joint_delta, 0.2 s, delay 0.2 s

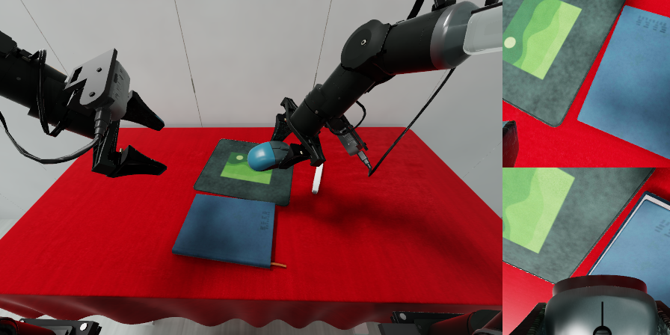R joints 25 97 -69 28 54 82, 311 -76 171, 9 45 -89, -95 -22 -21, 57. L joints -4 73 -54 -40 61 92, 261 151 237, 30 -59 -75, -95 -25 -19, 99. Camera -16 -12 449, 71 0 -70, -1 -100 -1

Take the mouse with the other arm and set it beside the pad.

R292427592503522328459 L500500500500500500501
